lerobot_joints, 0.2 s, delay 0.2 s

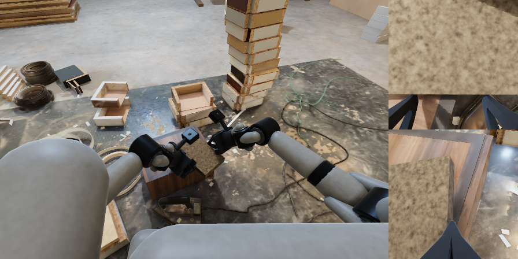R joints -13 26 -34 -103 30 49 -11, 528 3 178, 38 58 -72, 67 -71 -22, 0. L joints 0 44 -28 -128 16 59 -17, 453 92 165, 36 -41 -84, -74 -67 1, 69. Torso joints 23. Base. Camera 65 61 740, 69 0 -72, 0 -100 -1
{"right_j1.pos": -12.9, "right_j2.pos": 25.9, "right_j3.pos": -33.9, "right_j4.pos": -102.8, "right_j5.pos": 30.4, "right_j6.pos": 48.6, "right_j7.pos": -11.3, "right_grip.pos": 0, "left_j1.pos": 0.3, "left_j2.pos": 44.2, "left_j3.pos": -27.6, "left_j4.pos": -128.1, "left_j5.pos": 15.6, "left_j6.pos": 58.9, "left_j7.pos": -17.2, "left_grip.pos": 77, "t1.pos": 22.8, "forward.pos": 0.0, "left.pos": 0.0, "turn_left.pos": 0.0}

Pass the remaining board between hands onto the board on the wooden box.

{"right_j1.pos": -13.0, "right_j2.pos": 25.7, "right_j3.pos": -34.1, "right_j4.pos": -102.1, "right_j5.pos": 30.0, "right_j6.pos": 48.6, "right_j7.pos": -11.3, "right_grip.pos": 0, "left_j1.pos": 0.2, "left_j2.pos": 44.5, "left_j3.pos": -27.6, "left_j4.pos": -128.2, "left_j5.pos": 15.9, "left_j6.pos": 58.9, "left_j7.pos": -17.0, "left_grip.pos": 78, "t1.pos": 22.8, "forward.pos": 0.0, "left.pos": 0.0, "turn_left.pos": 0.0}
